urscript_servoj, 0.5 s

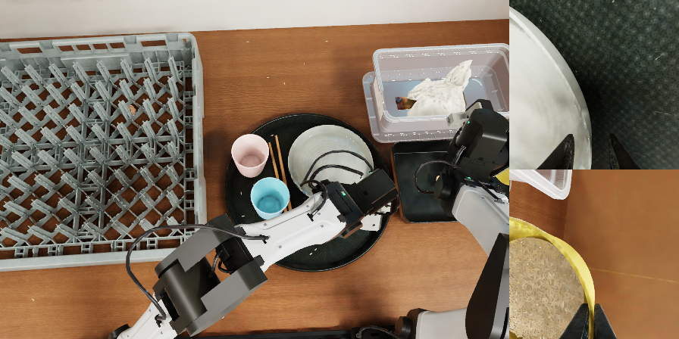R joints -17 91 41 24 48 -71, 342 -485 166, 36 -89 -28, 11 -26 96, 5. L joints -61 125 90 -39 -19 44, 279 -135 33, 41 -7 -91, -89 19 -41, 23. Camera 28 28 885, 37 -1 -93, -5 -100 0
servoj([-0.2977, 1.5879, 0.7166, 0.4260, 0.8438, -1.2394]) # right
rq_move(242) # right
servoj([-1.0573, 2.1856, 1.5758, -0.6888, -0.3359, 0.7619]) # left
rq_move(192) # left

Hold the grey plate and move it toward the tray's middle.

servoj([-0.2001, 1.7449, 0.5389, 1.0082, 1.0427, -1.5786]) # right
rq_move(255) # right
rq_move(194) # left
